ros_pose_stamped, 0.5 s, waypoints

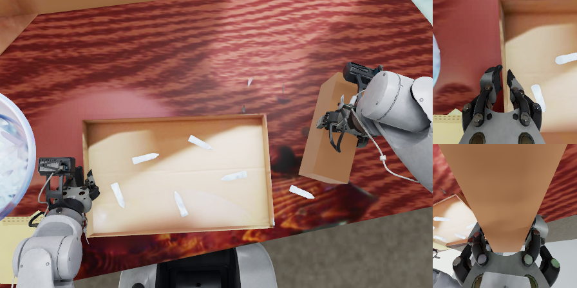R 410 -320 124, -1 0 -100, -30 -95 0, 88. L 317 280 22, 64 1 -77, 2 -100 0, 9. Camera 294 -3 850, 12 -5 -99, -1 -100 5
right_pose: {position: {x: 0.4098, y: -0.3199, z: 0.1237}, orientation: {x: 0.989, y: -0.150, z: -0.003, w: 0.001}}
right_gripper: {position: 0.0883}
left_pose: {position: {x: 0.3169, y: 0.2795, z: 0.0225}, orientation: {x: -0.939, y: -0.009, z: -0.343, w: 0.003}}
left_gripper: {position: 0.0090}

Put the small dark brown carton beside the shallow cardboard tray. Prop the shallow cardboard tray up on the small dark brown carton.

right_pose: {position: {x: 0.4388, y: -0.2317, z: 0.1258}, orientation: {x: 0.991, y: 0.131, z: -0.002, w: 0.000}}
right_gripper: {position: 0.0471}
left_pose: {position: {x: 0.3188, y: 0.2750, z: 0.0221}, orientation: {x: -0.941, y: 0.012, z: -0.338, w: -0.005}}
left_gripper: {position: 0.0000}
